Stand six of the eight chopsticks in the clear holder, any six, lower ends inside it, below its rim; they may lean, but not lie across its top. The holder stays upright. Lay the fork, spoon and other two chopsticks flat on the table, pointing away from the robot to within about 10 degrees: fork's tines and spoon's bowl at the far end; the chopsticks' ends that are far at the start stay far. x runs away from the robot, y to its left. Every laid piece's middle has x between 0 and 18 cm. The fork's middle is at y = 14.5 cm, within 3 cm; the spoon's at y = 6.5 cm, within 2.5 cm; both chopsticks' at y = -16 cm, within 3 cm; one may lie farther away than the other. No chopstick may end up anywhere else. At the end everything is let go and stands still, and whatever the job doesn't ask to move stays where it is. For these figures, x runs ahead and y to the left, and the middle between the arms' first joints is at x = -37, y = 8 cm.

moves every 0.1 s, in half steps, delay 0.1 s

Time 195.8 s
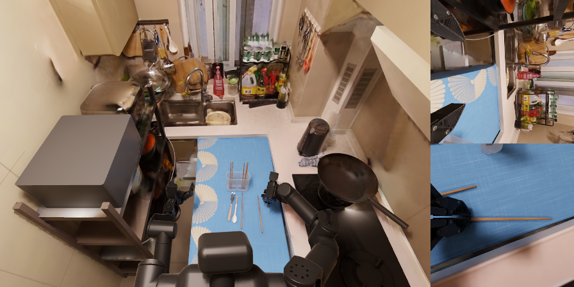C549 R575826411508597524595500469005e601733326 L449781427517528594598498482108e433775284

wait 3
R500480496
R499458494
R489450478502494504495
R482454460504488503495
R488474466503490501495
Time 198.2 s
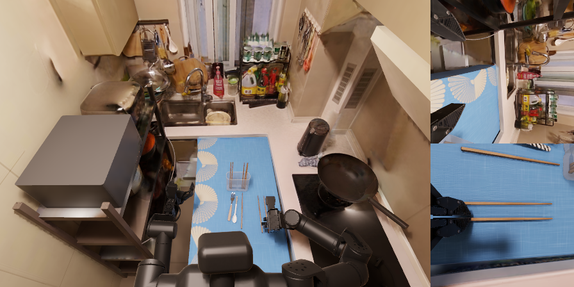C549 R567824371502597524600499497006e620729303 L449781427517528594598498482108e433775284

R494508510
R494508510
R494504510
R493500508504500503514
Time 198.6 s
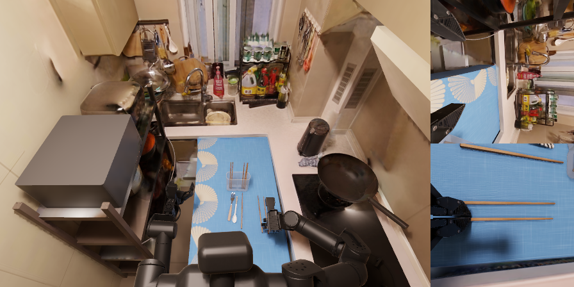C549 R567826371502597524600499497006e619730303 L449781427517528594598498482108e433775284

R493500508504500503512
R494500505501500502510
R494500501
R492500502
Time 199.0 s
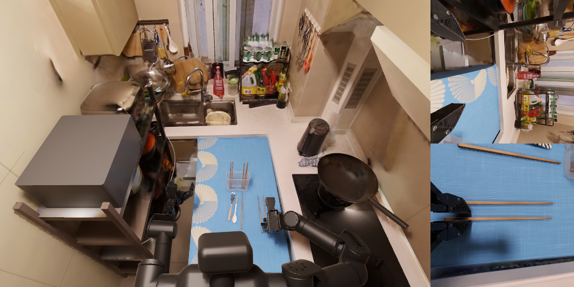C549 R567826372502597525600499497015e619730303 L449781427517528594598498482108e433775284

R492500502
R492500502
R492500502
R492500502
R492500502
R492500502
R492500502
R492500502
R492500502
R492500502
R492500502
R492500502
R492500502
R492500502
R492500502
R490476503
R489454505
R474452537
R459464565505502502500
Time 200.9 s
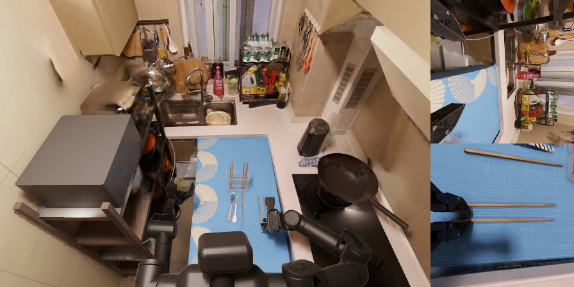C549 R566822372502597523600499497016e618730305 L449781427517528594598498482108e433775284

R454476556505502502500
R455482558505504502500
R450488565504504503500
R444488568
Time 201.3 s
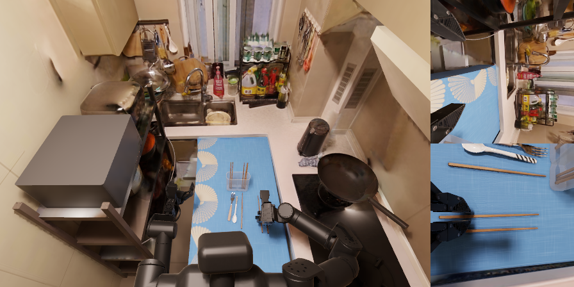C549 R558821381502597523600499494016e612734312 L449781427517528594598498482108e433775284

R445488565504502503500
R444488568505504502500
R443490566
R446488567503504501500
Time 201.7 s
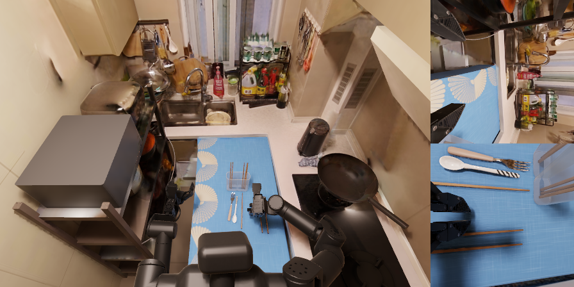C549 R548821392502597524600500493016e602737321 L449781427517528594598498482108e433775284

R451488562
R454486556
R462488545
R476486532
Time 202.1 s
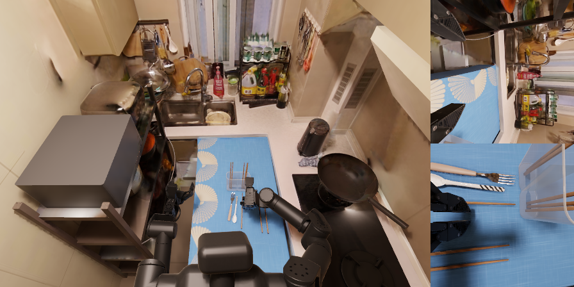C549 R541821401503597523600499491016e593739328 L449781427517528594598498482108e433775284

R478486529504502503500
R480488528
R477488529
R479488526
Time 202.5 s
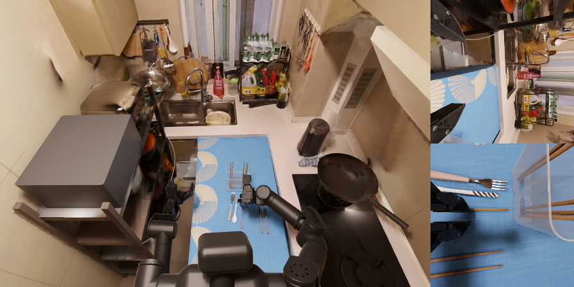C549 R538821404503597524600499490016e589738331 L449781427517528594598498482108e433775284

R481488525
R482488522
R482486522
R482486522503502501500
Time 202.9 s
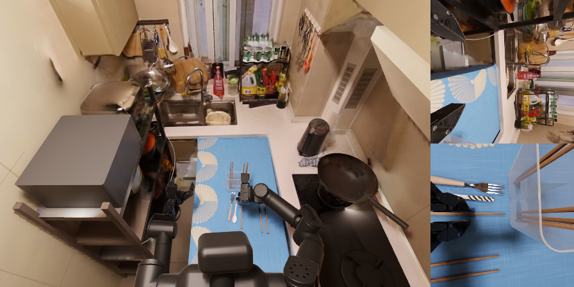C549 R536821406503597524600499490016e586738333 L449781427517528594598498482108e433775284

R486488521
R489488514
R495488512
R495486512
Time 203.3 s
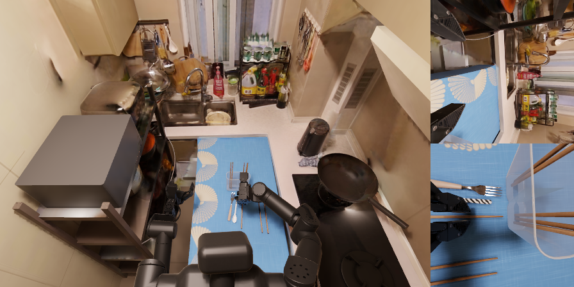C549 R535821407504597523599499489016e585738334 L449781427517528594598498482108e433775284

R495488512
R495488512
R493490508
R494492505
R497496504
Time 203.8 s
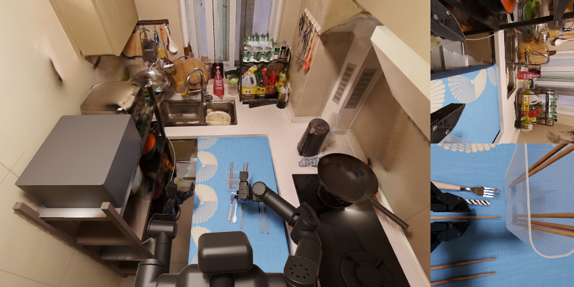C549 R534820408503597524599500489016e585738334 L449781427517528594598498482108e433775284

hold
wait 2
R500512509
R501522515
R501524511
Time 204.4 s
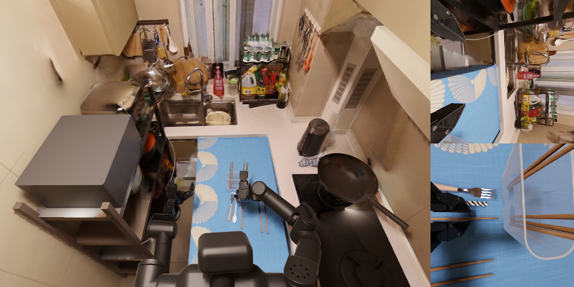C549 R534821410503597525599500489016e583738335 L449781427517528594598498482108e433775284

R501516506
R501516502
R500516500
R501518497
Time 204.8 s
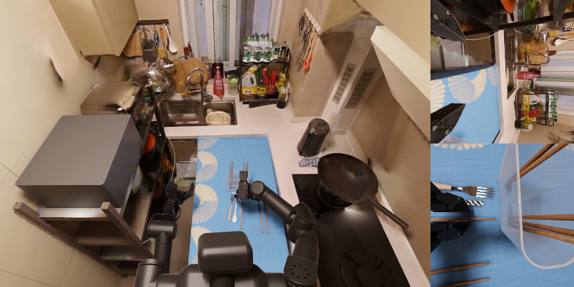C549 R535824412503597525599500489016e581738336 L449781427517528594598498482108e433775284

R500520496
R500520496
R499514494500498500483
R499508494500498500483
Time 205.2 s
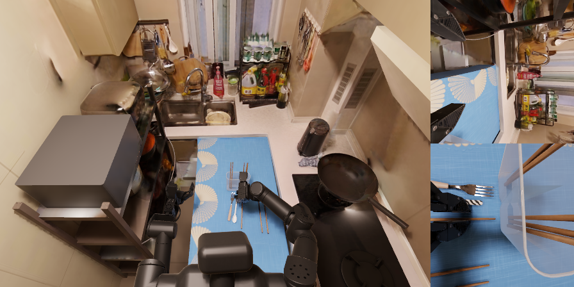C549 R534826412502597526599500490008e580738336 L449781427517528594598498482108e433775284

R502506495497500499489
R504506494
R504506494
R504506494
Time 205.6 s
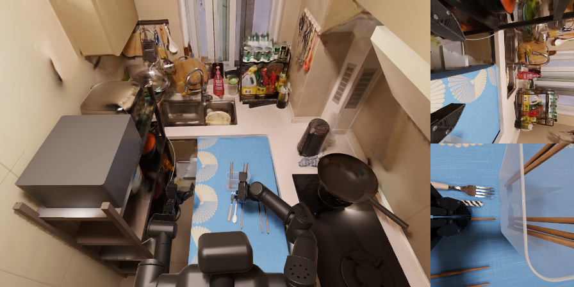C549 R534826412502597525599500490004e580738336 L449781427517528594598498482108e433775284

R504504496
R503500496
R503500496
hold
hold
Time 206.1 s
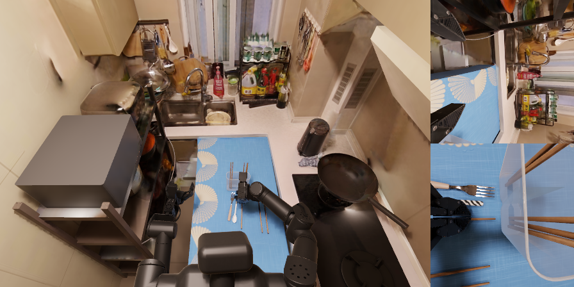C549 R534826412503597525599500490004e581738335 L449781427517528594598498482108e433775284

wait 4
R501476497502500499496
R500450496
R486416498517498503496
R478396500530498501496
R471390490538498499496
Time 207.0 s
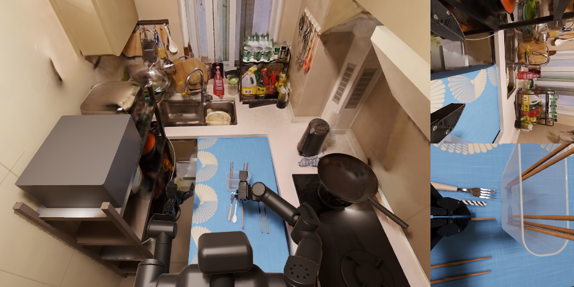C549 R533811409505593537599498490002e589738332 L449781427517528594598498482108e433775284

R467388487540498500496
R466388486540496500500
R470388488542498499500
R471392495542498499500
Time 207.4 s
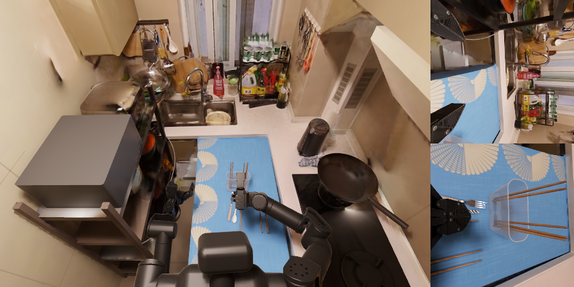C549 R529792407507581559600498490000e595739327 L449781427517528594598498482108e433775284

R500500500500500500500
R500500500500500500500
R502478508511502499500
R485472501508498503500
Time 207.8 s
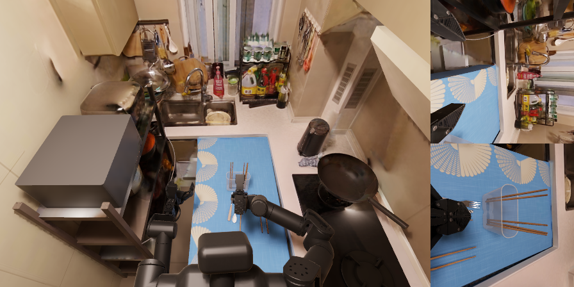C549 R528787407507576564600498491000e596739326 L449781427517528594598498482108e433775284

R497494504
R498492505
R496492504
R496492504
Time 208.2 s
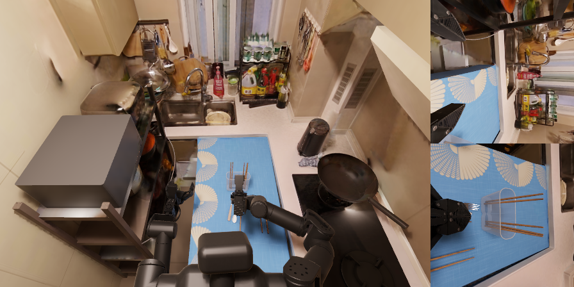C549 R528788406508577564600498491000e597739326 L449781427517528594598498482108e433775284

R498522501492500506516
R503552496479500508516
R509544496484500504514
R507546496483502502506
R505562491475500503500
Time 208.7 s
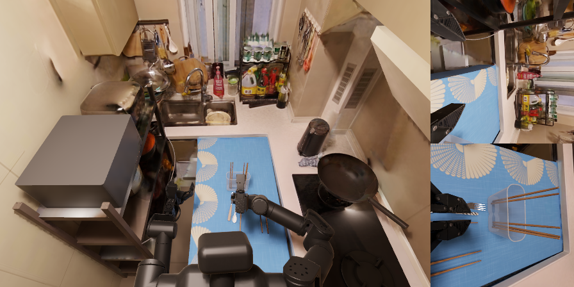C549 R529796405505584554600500491015e596739326 L449781427517528594598498482108e433775284

R507568492475500503500
R509558496477502503500
R506552495477504503500
R506542499480502501500
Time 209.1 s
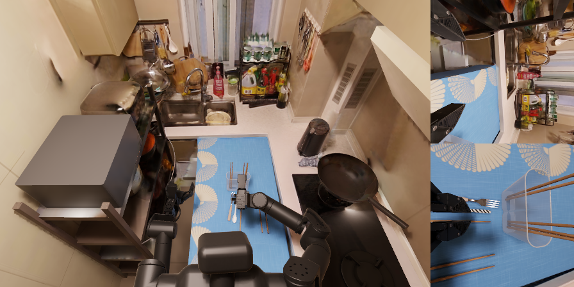C549 R531809404503592538599501490015e593739328 L449781427517528594598498482108e433775284

R504532498485502501500e487486518
R502522499489502501500e494486514
R504516503491502500500
R503516501492502502500
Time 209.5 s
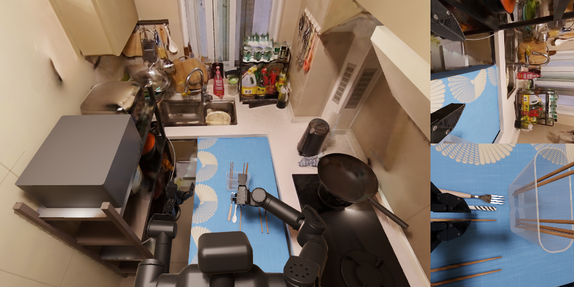C549 R532815403503596529599500488015e590738331 L449781427517528594598498482108e433775284

R500516500492502502500
R502516499492500502500
R500514500492500502500
R502514499492502502500
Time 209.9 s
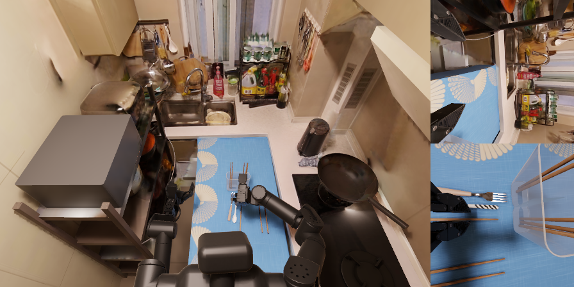C549 R532818403503597523599500487015e588737333 L449781427517528594598498482108e433775284

R498510501494502501500
R498504501e495490509
Re501490506
hold
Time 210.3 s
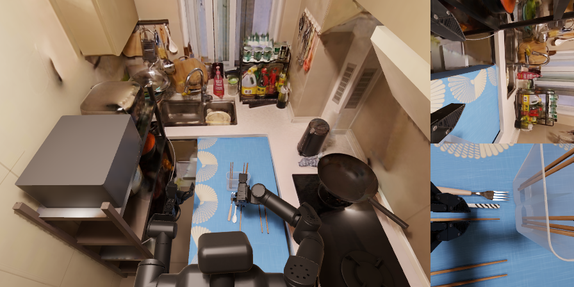C549 R532819403502598521599500487015e587737334 L449781427517528594598498482108e433775284

hold
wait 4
R503514505
R503524510
R504528509
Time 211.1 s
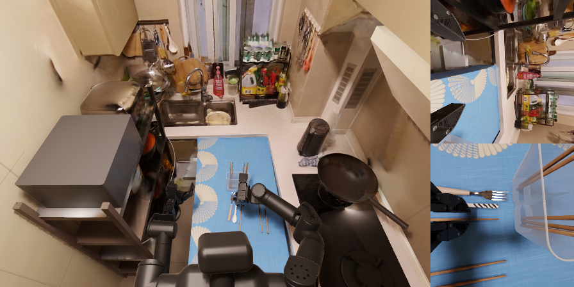C549 R533821404502598521599501486015e586736334 L449781427517528594598498482108e433775284

R500518504
R501514502
R498514501
R497518499
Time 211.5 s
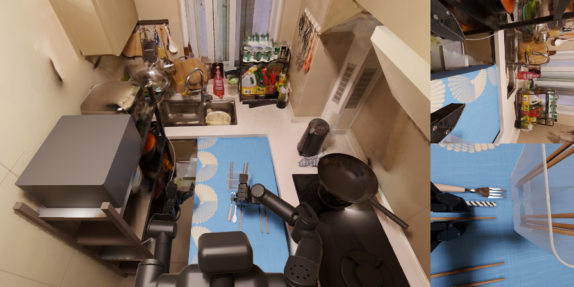C549 R533824405502598521599501486015e585737335 L449781427517528594598498482108e433775284

R498520496
R498520496
R500512496497498499484
R498506496500498500484
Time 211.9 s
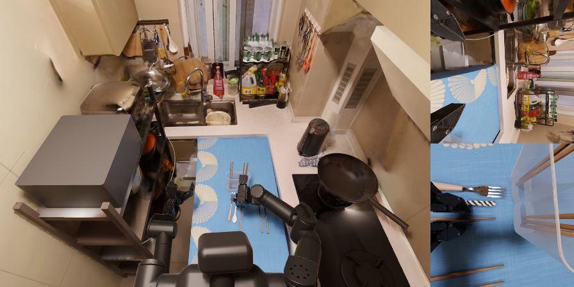C549 R533827405502598521599500486010e584738335 L449781427517528594598498482108e433775284

R496504497500500500490
R498504496
R502506495
R500504496
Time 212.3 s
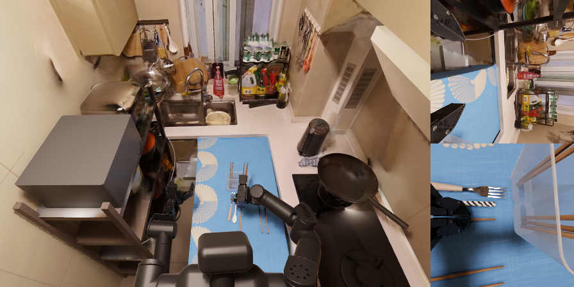C549 R533827405502598521599501486004e584738335 L449781427517528594598498482108e433775284

R500502496
R500500496
hold
hold
hold
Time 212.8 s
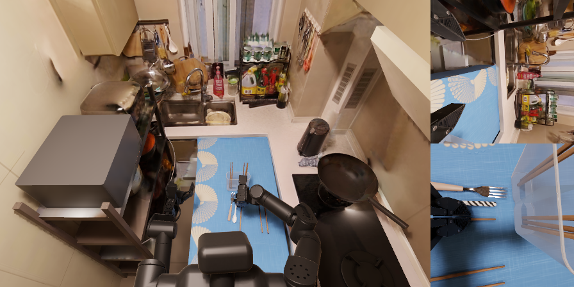C549 R533826404503598520599500487004e585737334 L449781427517528594598498482108e433775284

hold
R499474498
R501448497502500499496
R495420509518498500496
R492406520530498498496
R487406515537498497496
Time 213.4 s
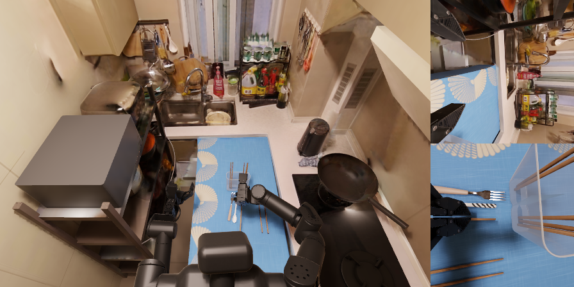C549 R532811406504594533599500487004e590736332 L449781427517528594598498482108e433775284

R487410513540498496496
R487410511540498496496
R487410509540498496496
R487410513541498497496
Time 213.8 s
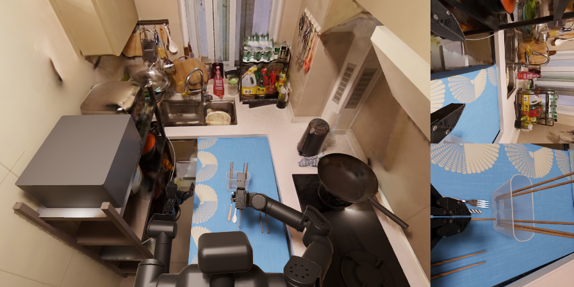C549 R530796408507582556599500488004e596736328 L449781427517528594598498482108e433775284

R486414516539496498496
R487416520538496497496
R489418523540498496496
R490422529540498496496
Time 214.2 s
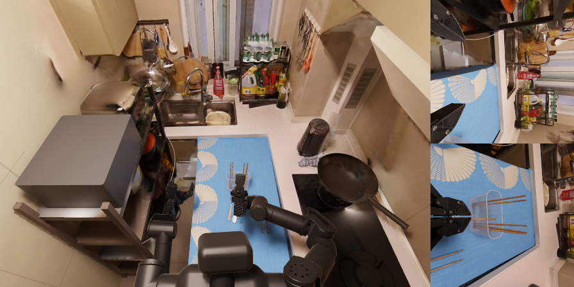C549 R528778413507562578599501490004e598736326 L449781427517528594598498482108e433775284

R489426532538498497496
R488428539538498497496
R486428545540498496496
R487432551541498497496
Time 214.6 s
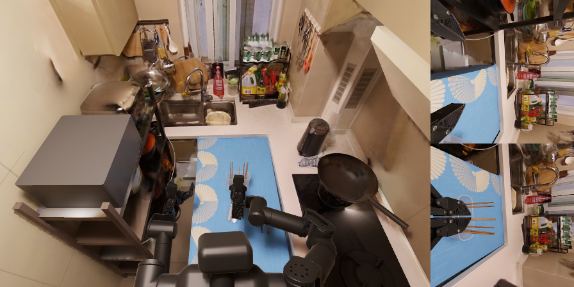C549 R526763420508538592600500491004e597737326 L449781427517528594598498482108e433775284

R488432557539498498496e480520501
R490438565538498497496e473522504
R492442569539498498496
R494450565535498498496
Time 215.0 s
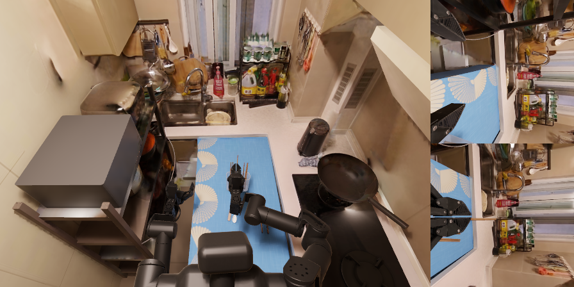C549 R524750433507509599600501493004e593740327 L449781427517528594598498482108e433775284

R493458562532500497496
R495474538519500497496
R496490515
R497492504
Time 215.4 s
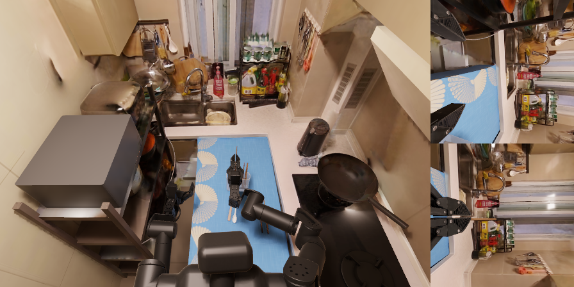C549 R524746441507496600600501493004e589742329 L449781427517528594598498482108e433775284

R498492501
R498492501
R498492501
R499494503
R498496501
